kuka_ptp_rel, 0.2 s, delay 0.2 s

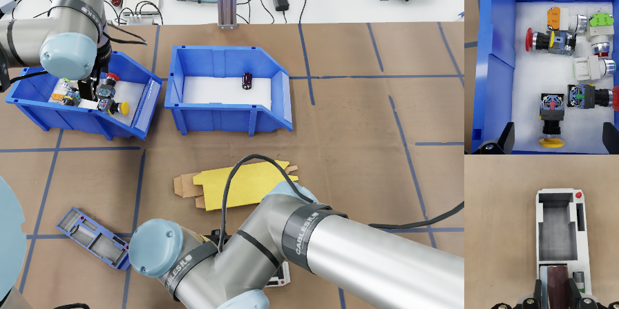R joints 139 -75 117 -117 -104 140, 229 -1 49, 0 -34 -94, -100 -2 0, 28. L joints -88 -116 -89 -61 104 -79, 660 330 139, 5 26 -96, 99 -16 0, 87. Camera 152 2 771, 44 -1 -90, -2 -100 0

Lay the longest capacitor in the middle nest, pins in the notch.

R: PTP_REL {A1 -0.07, A2 0.10, A3 0.04, A4 -0.16, A5 -0.02, A6 -0.07}
R: GRIP(12.8)
